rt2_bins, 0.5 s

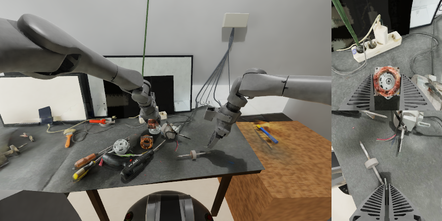R 284 -209 64, 8 21 -98, 94 -33 0, 6. L 477 105 79, 54 -7 -84, -13 -99 0, 71. Base. Camera -243 22 563, 87 0 -48, 1 -100 1

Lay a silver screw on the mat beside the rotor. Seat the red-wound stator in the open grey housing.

0 80 157 101 127 129 129 255 128 123 113 128 129 127 191 128 128 128
